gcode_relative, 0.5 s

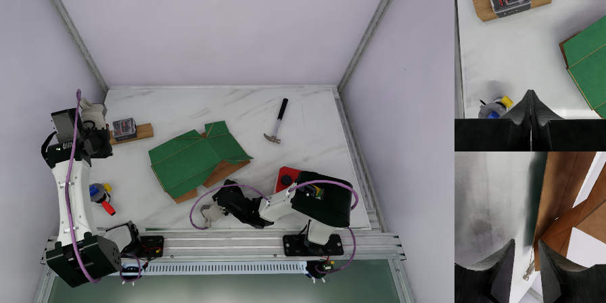R 216 -18 39, 67 45 -59, 46 36 81, 30. L 267 367 239, 70 0 -72, 0 -100 0, 0. Camera -184 -6 960, 51 -1 -86, -1 -100 0

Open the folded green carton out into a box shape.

T1 G91 G1 X-0.7 Y0.7 Z-0.5 A0.1 B-0.1 C0.3 S30.1
